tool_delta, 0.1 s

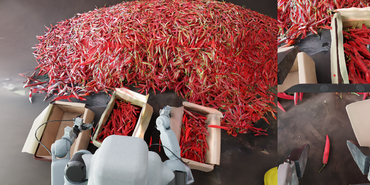R 266 1348 416, 26 81 52, 91 -3 -41, 61. L -344 1144 309, 28 57 78, 94 0 -33, 101. Camera 1537, 2 92 40, 100 -2 0

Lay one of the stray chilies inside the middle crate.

R472495550489492508488
